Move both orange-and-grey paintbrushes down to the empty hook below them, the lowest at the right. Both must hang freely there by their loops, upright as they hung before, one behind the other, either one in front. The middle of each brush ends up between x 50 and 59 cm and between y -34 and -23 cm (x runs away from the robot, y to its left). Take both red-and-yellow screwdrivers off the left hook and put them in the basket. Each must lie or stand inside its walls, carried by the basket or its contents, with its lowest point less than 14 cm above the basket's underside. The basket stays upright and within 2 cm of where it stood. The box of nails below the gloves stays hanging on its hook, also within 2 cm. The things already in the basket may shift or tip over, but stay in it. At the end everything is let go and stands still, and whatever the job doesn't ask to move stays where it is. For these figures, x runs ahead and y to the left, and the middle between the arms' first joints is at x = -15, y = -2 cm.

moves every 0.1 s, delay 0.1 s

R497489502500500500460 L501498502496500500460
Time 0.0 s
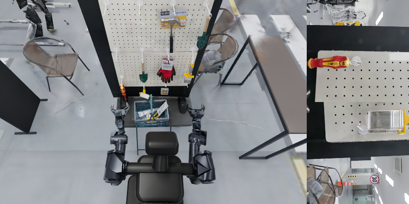C559 R587806435503490599600504497106e569805296 L434803433488483598599499512107e443805294

R494478504499499500460 L502496505492501500460
R489462506499499499460e518499500 L503489507487502499460e474496501
R486452507499499499474e524498503 L503488509484502499477e467494508
R482445508500497497488 L506483510484503501489
R481443509500498498495 L507483511483503500500
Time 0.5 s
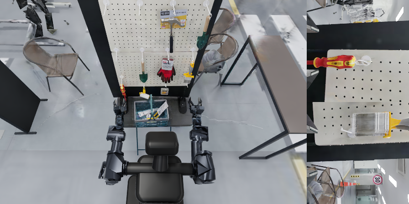C559 R583792438502494600600503498058e575804298 L434803436489506599599500511059e435804297

R483440509500498499500e521493522 L505480512483502499500e482490535
R483439509e526490527 L503478513483502499500e483486543
R484440509500498497500 L503479514483503500500
R482441509499498498500 L503479514483502500500
R484437509500498499500 L502479514483501499500
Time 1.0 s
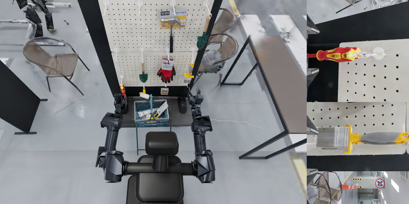C559 R575767442500499600600502500055e582800310 L437799440494541591600501506056e430798315

R484438509e512479544 L503480515483502499500
R485444508501499499500e513477540 L503480515486501499500e503468551
R488453507 L503481513487501499500e502467544
R491465505501498499500 L500488509490501499500
R493475503 L501489508495500499500
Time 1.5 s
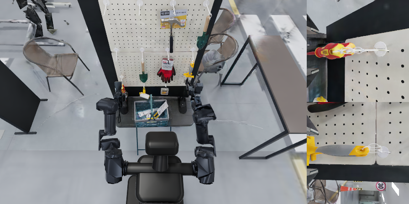C559 R568742446498500600600500502055e584791328 L439793446498567575600500503056e432785338

R497488501 L498496503
R499494500e505496503 L499498501
Re506498501
hold
hold
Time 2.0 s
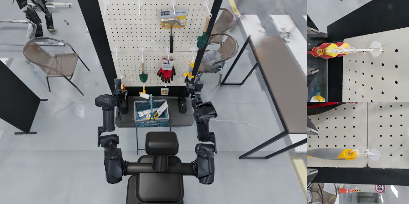C559 R567739446497500600600500503055e585789332 L439792446497568573600500503056e431781342

hold
R500499512 L500507508
R501498521 L499512514
R502498522 L499514513
R501498514 L499508508e485493500
R501499511e509491506 L500506507e483492500
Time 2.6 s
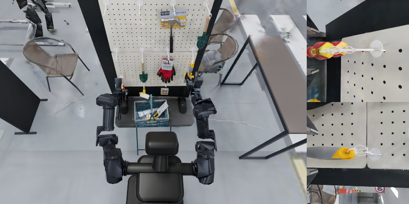C559 R568738453497500600600500503055e585786335 L439796451498568573600500503056e428780343

R501499511e511491506 L496507507
R502499511 L499507507
R500499509 L500505506
R500499508 L499504505
R500499508 L500504505e492494501
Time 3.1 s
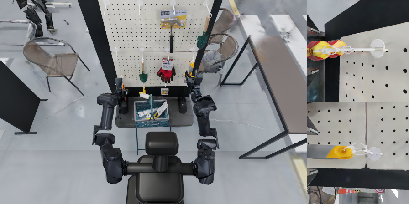C559 R568738458497500600600500503055e588783338 L438799454497568573600500503056e424777343

R500499507 L500504506e491494501
R500499505e508494503 L497503504
R500499503500500500460e509495502 L499501502500501500460
R501500503500501499460 L500501502500501500460
R499500502500500500465 L500501502500500500471
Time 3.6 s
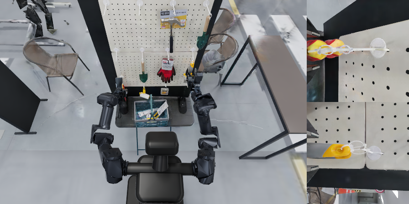C559 R568738460497500600600500503035e590781339 L438800455498569573600500503039e422775343

R499500500500500500484 L500500501500500500484
R500500500500500500487 L500500500500500500484
R500500500500500500487 L500500500500500500484
R500496497500500500487 L501495497
R500491495 L501490493
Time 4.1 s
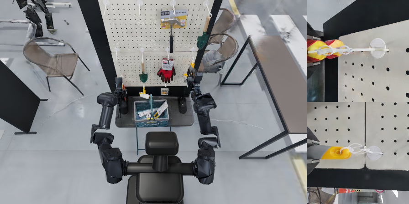C559 R568738460497500600600500503023e590781339 L438800455498569573600501503033e422775343

R500489488 L502486486
R501489482 L503486480
R501496476 L507488476501498497490
R502502474 L509489474500496495490e500513488
R503519482e509513478 L515493478498493490490e506513491
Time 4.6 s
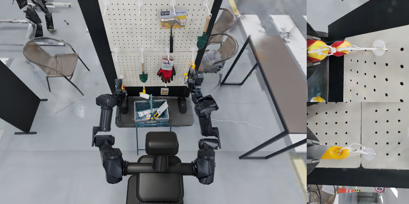C559 R568735453497500600600500503023e591783336 L441794446498569572600499504033e424779341

R504533492e510515474 L514496484497489488490
R503551498 L522499486497488485490
R502557499 L524500486497488483490e520517490
R503561499 L524507488497488483490e512516486
R503560499 L522515489496488485490
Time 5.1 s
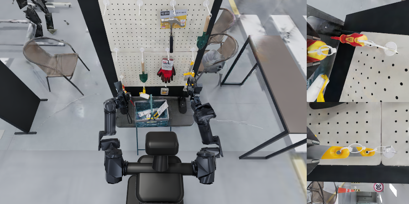C559 R570752450497498600600500503023e593790324 L450792438501573569594476524033e433787337

R502559499 L527524491496488485490
R502559499 L527527494496488484490e514517481
R502558500 L526534495496488484490e509515479
R502559500 L526539495496488485490
R501557500 L526549497496489486490
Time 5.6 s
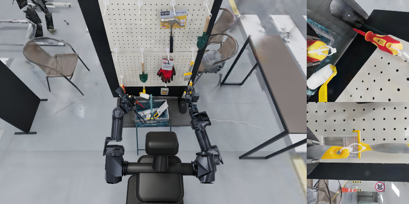C559 R571779450497498600600500503023e592796313 L461805436506576565576455546033e440794328

R501557500 L525556499496490486490e510511481
R500548502 L518554499496493490490e499507486
R499542504 L513550500497495494490
R498527505 L508534501498496496490
R498517504 L507523500498498497490e492500499
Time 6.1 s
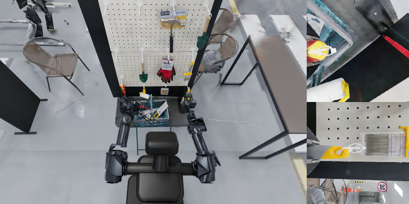C559 R572803451498500600600500502023e588798311 L471830436511578562559445559033e445799321

R498505503 L503509501e489498501
R499501501e504498502 L499503500
R498499501e504498502 L501499501
L501498501
L500498501
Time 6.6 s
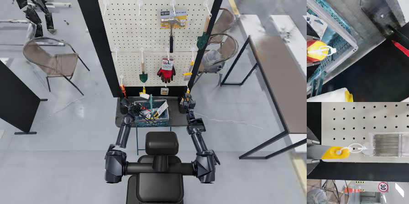C559 R572805452497500600600500503023e588798312 L472833436511578561558444560033e443799321

L500498501
L500498501
L500498501
L500498501
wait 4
R501500506 L504510503500501499490
R501499513 L508519506499501497490
R500500516 L512527506497501495490
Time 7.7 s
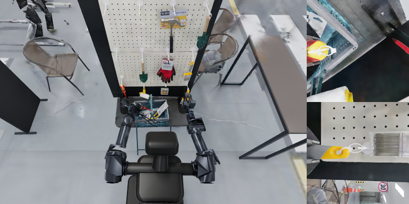C559 R572805454498500600600500502023e587797315 L473836437514577562557443559033e443798322

R498502516 L514527506498501494490e492493511
R498504517 L513526504498501494490e489494510
R498502518e499491519 L509525502499501496490
R498498520e500489522 L511522501499500493490
R499495521 L512520500498500492490
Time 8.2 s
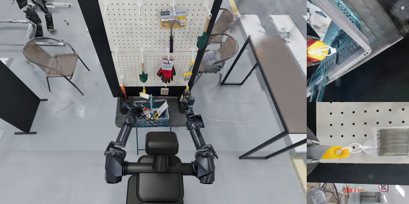C559 R572806463497500600600500503023e585794323 L480848440523576561550437559033e442796326

R499495514 L507513500499500496490e494496506
R498496513 L506510501499499496490e492495506
R498498513 L506511500499500497490
R498496513 L506512499499500497490
R497496510e502492511 L505509500500500497490
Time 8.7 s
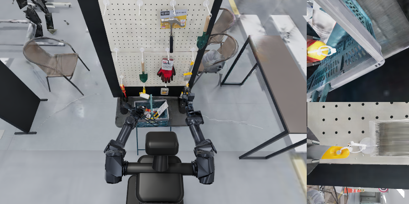C559 R572805469498500600600500502023e583791330 L483854440529575560544434561033e441795328

R498499507e503493509 L505507500500500497490
R499501506 L505507500499500497490e494496506
R500502506 L505507500e493495507
R499501506 L502507500500501499490
R498501505 L504506500
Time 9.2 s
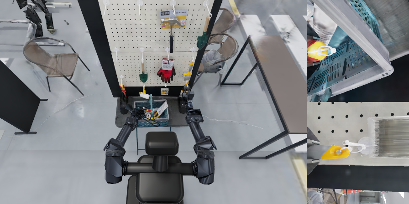C559 R572805472498500600600500502023e583788334 L485857440532573560541432561033e441794329

R498501503 L502505499
R499501501 L502502500
hold
hold
hold
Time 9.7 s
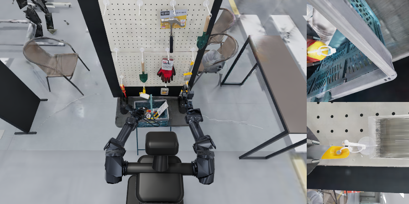C559 R571805473498500600600500502023e582787335 L485858440533573560541432561033e441794330

hold
R499501500500500500524 L501500499500500499518
R499500500500500500524 L500500500500500499518
R499500500500500500520 L500500499499500500515
R500500500500500500506
hold
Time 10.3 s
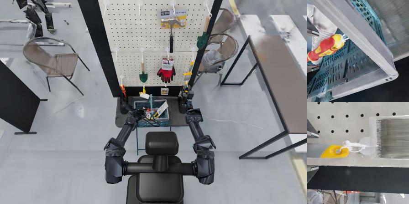C559 R571805473498500600600500502045e582787335 L486858440533573559541432561049e441794330

hold
hold
R500499491 L495491493
R500498482 L491482485
R502500470 L486473482502501503500
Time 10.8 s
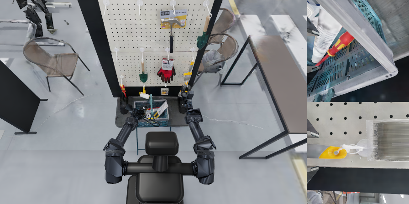C559 R571804472497499600600500503046e583789332 L485855439533573559541432561050e439794328

R503501462 L485468482503503506500
R502497457 L485460488506505511506
R501493455 L484456494507507515506e472493496
R499477468499499500508 L485455497508509517500e473489502
R498465481499499500508 L485456500508509517500
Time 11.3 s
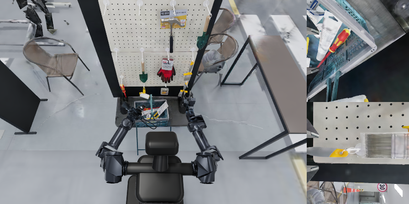C559 R571800454497500600600500503047e594794317 L478837432525574562557437552055e428795321

R498451493501500500506 L482459503508509517500
R497451498 L479461507508509517500
R497449500 L473464511508508518500
R498448501 L471466514508508518500
R498448501 L469469517508508517500
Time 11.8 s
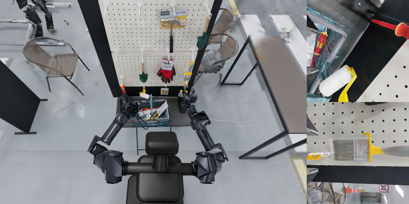C559 R569779450497501600600500503053e600791316 L467818435513572569581452534055e416787325

R498448501 L467470519508508517500
R498447502 L467471519508508518500
R499447503 L466471519508508518500
R500448503 L467471519508508517500
R501449504 L465472519508508517500
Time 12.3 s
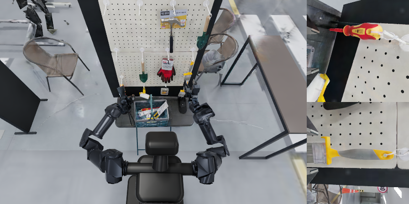C559 R568756451497502600600500503053e602785325 L452803443503564577596477516055e407775331

R501456504 L469475516506507516500
R500463503e493490518 L472477514505506514500
R500475502e494494512 L482483510504504510500
R500482501 L486490507503502506500
R500491500 L495497503501502503500
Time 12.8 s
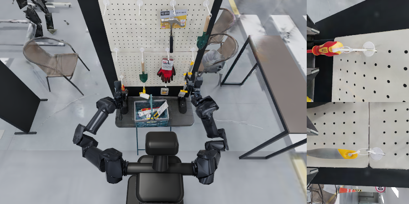C559 R568739453497500600600500503053e600780334 L439792450498556583600499503055e401766334

R500497500 L496500501
hold
L498501500
hold
hold
hold
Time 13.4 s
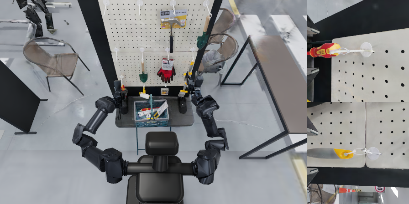C559 R568738453497500600600500503053e600779335 L438792451498556583600500503055e401765334

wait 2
R501500511 L500507509
R501499520 L500512516
R501499522 L501513517
R500499514 L501506511
R500499511 L501504509
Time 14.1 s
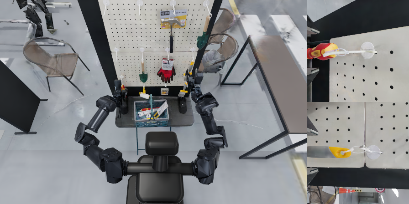C559 R569737460497500600600500503053e598777338 L437796456497556582600501503055e404765337

R500500511 L501505510
R500500511 L501506509
R500500509 L501504507
R500499508 L501503507
R500499508 L501503507
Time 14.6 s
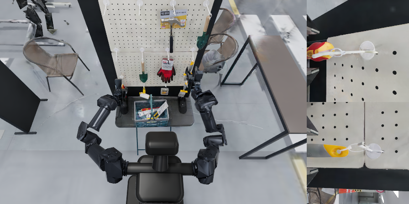C559 R569737464497500600600500503053e597775340 L437799460497556583600501503055e406765339

R499500508 L501504506
R499500505 L502502504
R499500503500500500460 L502501502500500500460
R500500503500500500460 L501500502501500500460
R500500502500500499466 L501500502501500499471
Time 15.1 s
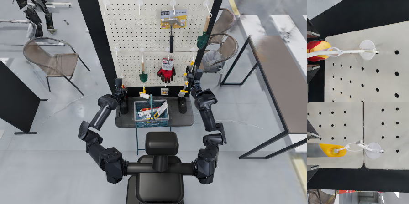C559 R569737467497500600600501503033e596774342 L437800462497556583600501503038e407765340

R500500501500500499486 L501501501500500499485
R500500500500500499487 L501500500500500500485
R500500500500500500487 L501500500500500500485
R500500500500500500487
R501496497 L500497495
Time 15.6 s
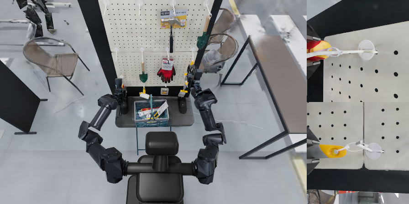C559 R569737467497500600600500503023e596774342 L437800462498556583600500503032e407766340

R501492494 L500493490
R501494487 L500492484
R501499480 L501493479
R501501478 L503493477
R501498480 L504491478
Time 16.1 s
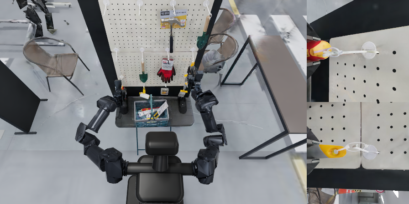C559 R568736461497500600600501503023e598775340 L438797455497556583600500503032e403766336

R502495477 L506490476500499498490
R502497473 L507490473499498497490
R503512479 L515496478498495493490
R504526486 L521501484498492489490
R504544493 L529508485497491486490
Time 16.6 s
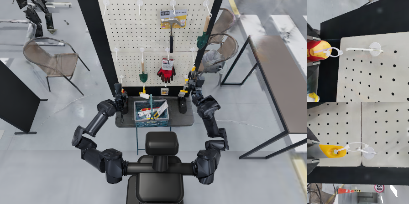C559 R569737451497499600600501503023e601780333 L442794444496558581599494509032e400768330

R504553498 L530510485496490485490
R503560500 L531515487496489484490
R503563500 L530519489496489484490e527530494
R503562499 L530527491495489484490
R503563500 L529530493495489484490
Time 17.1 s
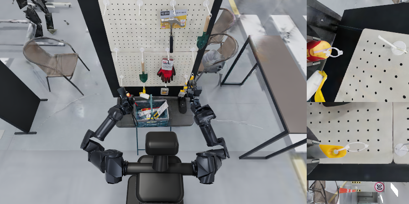C559 R571763450497498600600501503023e601789319 L458802438497564577589467530032e412781328

R502562500e488515481 L527538495495489484490
R501562499e486514483 L527544496496489484490
R501561500 L525551498496490486490
R502560501 L523556499496492488490
R501552503 L516552500496494492490
